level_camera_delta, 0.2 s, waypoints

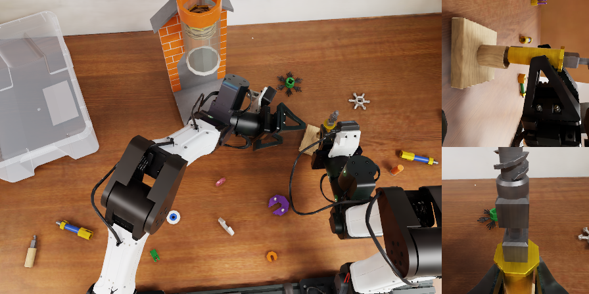R 258 797 361, -8 24 97, 100 0 8, 22. L 166 799 351, 94 33 -6, 33 -94 -3, 99. Camera 893, 0 93 37, 100 0 0

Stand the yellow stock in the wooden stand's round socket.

R497501496499498501489 L500500500500500500500
